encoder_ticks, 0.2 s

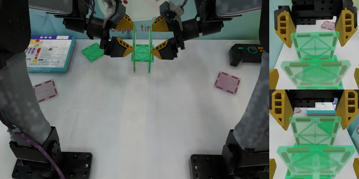R joints 6 111 70 -32 -69 -73, 360 -37 130, 0 94 -34, 100 0 0, 92. L joints -6 111 71 -34 69 73, 360 35 139, 0 -94 -34, -100 1 -1, 92. Camera -91 3 548, 53 3 -85, 3 -100 -2
2119,3315,2844,1684,1258,1220,92,1979,3311,2860,1663,2837,2879,92

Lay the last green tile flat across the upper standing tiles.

2080,3275,2811,1688,1269,1231,93,2017,3273,2823,1678,2816,2862,93
